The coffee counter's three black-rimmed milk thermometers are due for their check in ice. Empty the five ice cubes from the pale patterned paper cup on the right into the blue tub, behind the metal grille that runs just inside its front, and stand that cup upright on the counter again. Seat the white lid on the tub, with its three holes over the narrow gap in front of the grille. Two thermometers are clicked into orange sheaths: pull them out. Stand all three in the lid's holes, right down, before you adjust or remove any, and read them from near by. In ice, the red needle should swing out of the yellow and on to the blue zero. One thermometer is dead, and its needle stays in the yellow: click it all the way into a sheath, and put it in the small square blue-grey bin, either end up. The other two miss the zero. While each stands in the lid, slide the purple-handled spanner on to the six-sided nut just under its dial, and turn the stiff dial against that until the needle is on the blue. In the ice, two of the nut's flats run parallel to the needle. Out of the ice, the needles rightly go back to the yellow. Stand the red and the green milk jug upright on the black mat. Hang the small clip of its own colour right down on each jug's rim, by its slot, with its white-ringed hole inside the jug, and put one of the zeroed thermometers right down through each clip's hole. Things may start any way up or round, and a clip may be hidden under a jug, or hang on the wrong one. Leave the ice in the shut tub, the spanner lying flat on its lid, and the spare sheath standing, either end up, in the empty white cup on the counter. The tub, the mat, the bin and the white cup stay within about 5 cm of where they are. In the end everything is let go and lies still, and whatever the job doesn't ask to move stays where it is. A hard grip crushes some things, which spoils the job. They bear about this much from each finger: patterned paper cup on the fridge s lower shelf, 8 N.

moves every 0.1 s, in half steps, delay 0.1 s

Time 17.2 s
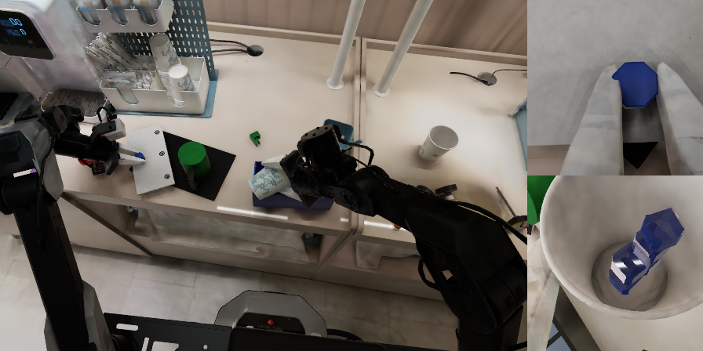C563 R507656327443572540550569447068 L419679353566571522534498406020

R504500504495502511500 L502512502
R504498504497502508500 L502512502
R502500502497500508500 L502512502
R500498502499500506500 L502508500
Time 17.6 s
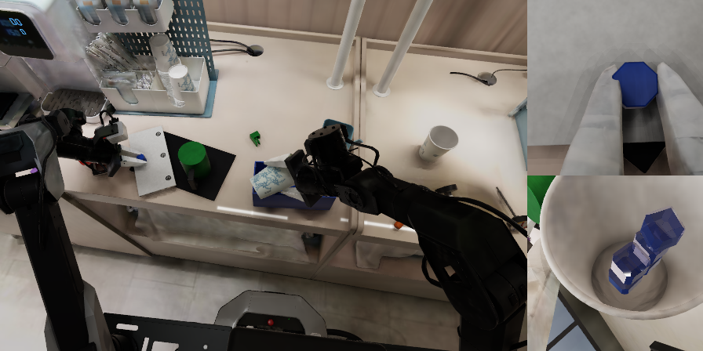C563 R507657327438569537545570445068 L419681353567571523533499406020

R504498504494500515500 L502504500500502502521
R508498503487500526500 L502504498500502502521
R511500507492502515500 L500504500498500500516
R509500505
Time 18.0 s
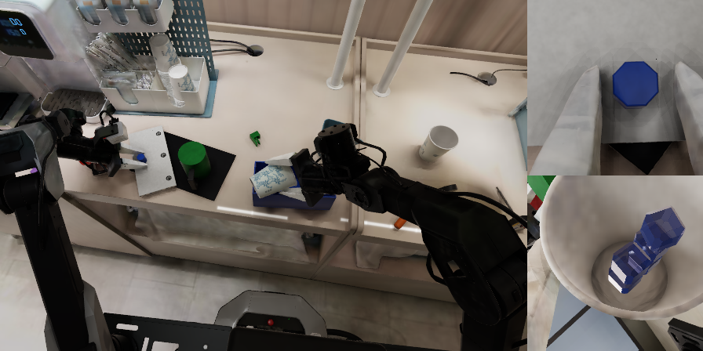C563 R509657328431564534537571440068 L419681353567571523533500406039

L502504498
R498494500 L502504498
R498494500
R498494500
